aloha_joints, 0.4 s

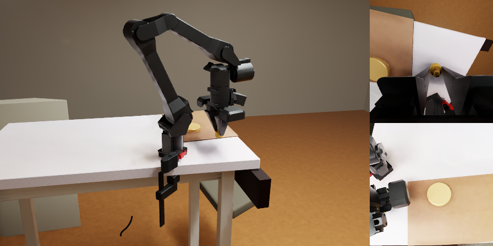R joints -30 65 36 -60 0 0, 136 -77 54, 2 -1 -100, -50 -87 0, 21. Camera -785 -574 447, 78 53 -33, 56 -83 0
[-0.516, 1.128, 0.632, -1.046, -0.002, 0.005, 0.24]

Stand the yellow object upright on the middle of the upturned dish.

[-0.461, 1.142, 0.646, -1.046, -0.002, 0.004, 0.17]
